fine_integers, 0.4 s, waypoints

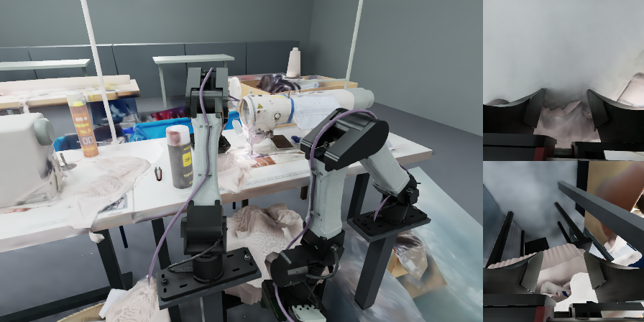R -2 70 -178, 1 32 -95, 7 95 32, 84. L 504 119 18, 50 21 -84, 37 -93 -1, 86. Camera -394 322 480, 83 -31 -46, -35 -94 0
-246,7044,-17811,1125,30979,5050,8405,50447,11905,1830,-28540,-5432,-8397,8580

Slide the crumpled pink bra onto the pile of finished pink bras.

-224,7049,-17785,1143,30980,5062,8490,43924,9923,2645,-28850,-4974,-8182,8700
